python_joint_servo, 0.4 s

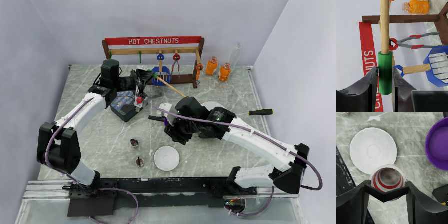R joints 55 73 71 -52 -6 -12, 166 -45 220, 27 54 -80, 93 -37 6, 39. L joints -18 90 69 -1 52 101, 406 56 292, 30 -93 -22, -17 17 -97, 15. Camera -175 17 953, 52 -4 -85, -2 -100 3
right.servo_j([0.963, 1.274, 1.244, -0.901, -0.098, -0.205])
right.gripper.move(0.039)
left.servo_j([-0.319, 1.570, 1.197, -0.018, 0.913, 1.764])
left.gripper.move(0.015)

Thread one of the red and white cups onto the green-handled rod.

right.servo_j([0.754, 1.176, 1.266, -1.062, -0.251, -0.294])
right.gripper.move(0.026)
left.servo_j([-0.318, 1.570, 1.193, -0.022, 0.909, 1.764])
left.gripper.move(0.000)
